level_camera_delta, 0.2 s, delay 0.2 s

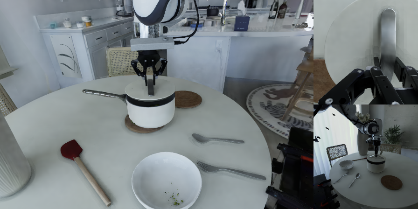R -34 274 653, 0 100 0, -99 0 -10, 23. Camera 450, -2 50 87, 100 3 0

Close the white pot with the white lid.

R500510499500499500478
